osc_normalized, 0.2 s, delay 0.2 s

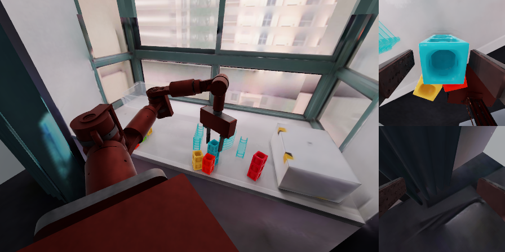R 613 -404 -99, 76 1 -65, 1 -100 0, 94. L 463 457 120, 0 -1 -100, 14 -99 1, 69. Base. Head 58 33. Camera 78 45 589, 43 71 -55, 86 -52 0

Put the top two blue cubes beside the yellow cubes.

[0.000, 0.000, 0.000, 0.000, 0.000, 0.000, -1.00, 0.002, -0.002, -0.056, 0.000, 0.000, 0.000, -0.48, 0.000, 0.000, 0.000, 0.000, 0.000]
